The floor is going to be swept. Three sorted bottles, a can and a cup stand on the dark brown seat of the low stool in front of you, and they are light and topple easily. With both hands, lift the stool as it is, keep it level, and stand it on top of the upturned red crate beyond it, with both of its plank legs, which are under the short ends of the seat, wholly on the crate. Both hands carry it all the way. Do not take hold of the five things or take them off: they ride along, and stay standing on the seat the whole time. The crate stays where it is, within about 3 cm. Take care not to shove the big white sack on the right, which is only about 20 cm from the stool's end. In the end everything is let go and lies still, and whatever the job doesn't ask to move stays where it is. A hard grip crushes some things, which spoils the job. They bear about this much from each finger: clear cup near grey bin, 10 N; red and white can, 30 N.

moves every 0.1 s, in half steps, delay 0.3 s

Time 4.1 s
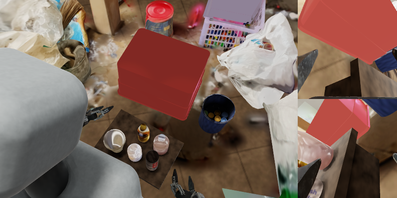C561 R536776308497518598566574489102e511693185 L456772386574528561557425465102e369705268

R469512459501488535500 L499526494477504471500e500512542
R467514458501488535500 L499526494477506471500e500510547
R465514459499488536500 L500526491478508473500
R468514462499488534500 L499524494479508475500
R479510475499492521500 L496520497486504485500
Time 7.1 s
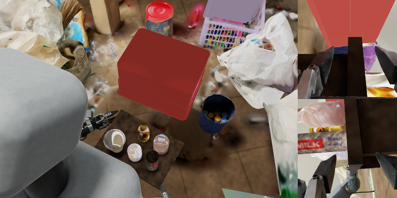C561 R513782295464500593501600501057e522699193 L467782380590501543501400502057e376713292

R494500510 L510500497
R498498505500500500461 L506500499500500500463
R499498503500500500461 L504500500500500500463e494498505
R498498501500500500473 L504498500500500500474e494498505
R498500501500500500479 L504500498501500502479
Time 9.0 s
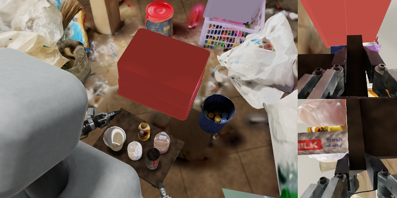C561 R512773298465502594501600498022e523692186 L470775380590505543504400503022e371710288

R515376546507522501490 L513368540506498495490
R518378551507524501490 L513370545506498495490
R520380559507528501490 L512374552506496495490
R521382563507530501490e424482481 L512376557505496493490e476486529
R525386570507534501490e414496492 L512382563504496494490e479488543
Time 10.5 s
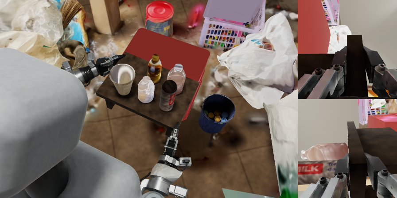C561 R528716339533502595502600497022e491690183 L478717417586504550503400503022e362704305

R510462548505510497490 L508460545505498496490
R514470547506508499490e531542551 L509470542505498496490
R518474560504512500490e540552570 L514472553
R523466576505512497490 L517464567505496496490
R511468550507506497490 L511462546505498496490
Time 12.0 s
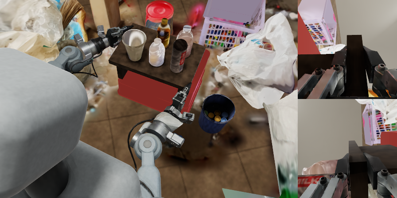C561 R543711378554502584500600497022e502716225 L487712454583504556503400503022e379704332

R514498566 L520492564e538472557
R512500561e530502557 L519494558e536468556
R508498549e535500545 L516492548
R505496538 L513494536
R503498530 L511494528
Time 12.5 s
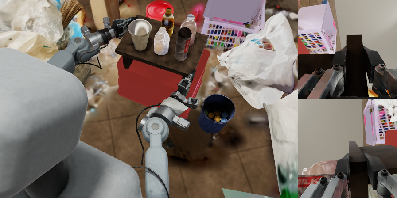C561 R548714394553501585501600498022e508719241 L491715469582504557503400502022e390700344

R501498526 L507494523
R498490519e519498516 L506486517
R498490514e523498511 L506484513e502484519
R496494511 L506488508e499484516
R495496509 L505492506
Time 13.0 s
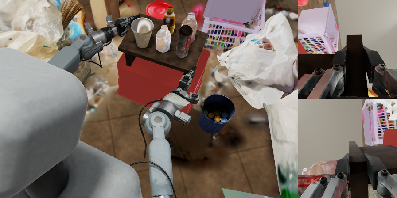C561 R550719401553501585501600498022e512719248 L493720476582503557503400502022e396696351

R495500509 L503498507
R495504507 L503502505
R495506507 L502506504
R494504505e510498502 L501504502
R494502505e512498501
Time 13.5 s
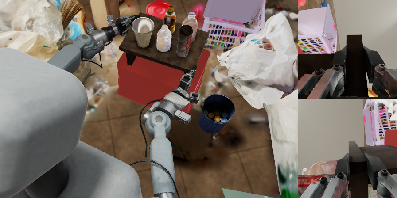C561 R551719402553499585502600500022e515718249 L494720477582501557501400501022e397694353

R493502503
R493502503
R493502503
R493502503
R493502503
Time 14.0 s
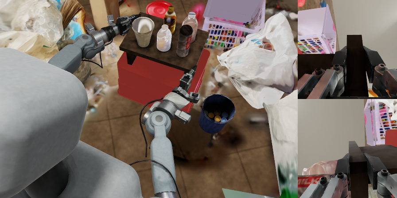C561 R551720403553499585502600500022e516718250 L494720478582501557500400501022e398694354

R493502503
R495502503500498500514 L500502500500500500514
R495502503500498500514 L500502500500500500513
R495502503500498500512 L500502500498500501511
L496498502
L496494502
L496496502
hold
R493500486500500500532 L482500500500500500532
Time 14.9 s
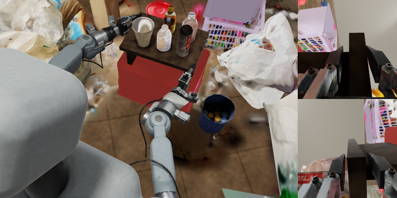C561 R550720403552499585502600500034e516718249 L495721478582501557501400501033e398694354

R485500474500500500532 L465500497500500500532
R476500465500500500540 L453502494500500500540
R475500466500500500536 L458500491500500500538
R476498469500498500526 L466498494500500500527
R483498479500498500513 L478498495500500500514
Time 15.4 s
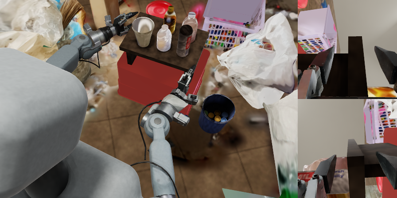C561 R549720400552499585502600500065e515718247 L490720477582501557501400501064e395694353

R488498484500500500508 L482498495500500500509e477490502
R489500486500500500506 L484500494500500500506e476488505
R487500486 L485504496
R489500487e482500486 L489500496
R489498487e481500487 L489502496
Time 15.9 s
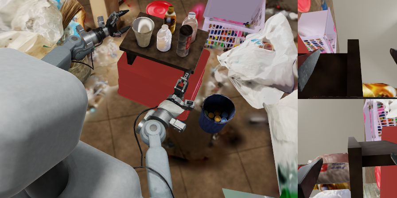C561 R545720394552499585502600500098e514718241 L482720476582501557500400501098e388694351

R491500486 L488500497
R492498488 L488500497
R495498494 L492498497e487490504
R496500497 Le490490507
hold
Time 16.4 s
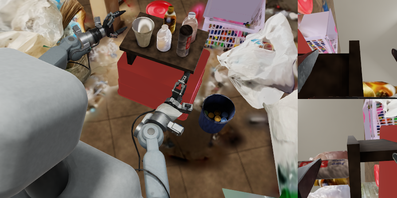C561 R543720391552499586502600500101e512718238 L479720476582501557501400501101e385693351

L504496500
L504496503
L504496503
hold
hold
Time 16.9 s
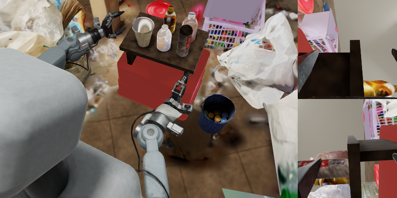C561 R542720390552499586502600500101e511718237 L478721475582501557501400501101e383691351

hold
hold
hold
hold
hold
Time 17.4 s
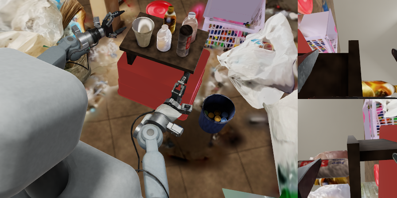C561 R542720390552499586502600500101e511718237 L478720475582501557501400501101e383691351

hold
hold
hold
hold
hold
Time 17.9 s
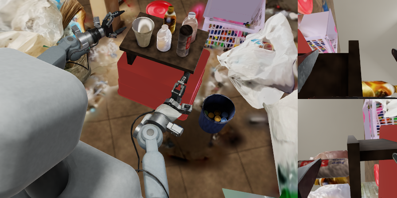C561 R542720390552499586502600500101e511718237 L478720475582501557501400501101e383691351

hold
hold
hold
hold
hold
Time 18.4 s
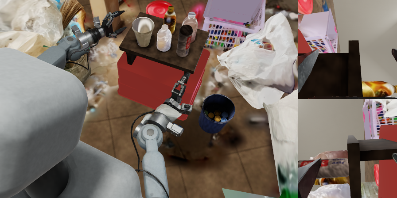C561 R542720390552499586502600500101e511718237 L478720475582501557501400501101e383691351

done
